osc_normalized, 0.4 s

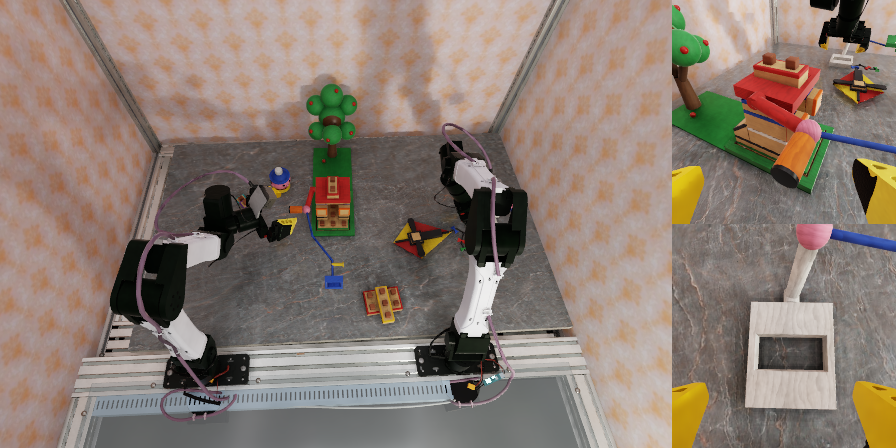R 412 -427 64, 6 -58 -82, -100 -9 -1, 92. L 376 112 139, 43 -87 -24, -89 -45 0, 92. Camera -175 4 956, 52 -3 -85, -5 -100 0

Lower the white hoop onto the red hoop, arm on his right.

[0.001, 0.000, 0.003, -0.006, -0.003, 0.001, -0.98, 0.000, 0.000, 0.000, 0.000, 0.000, 0.000, -0.99]
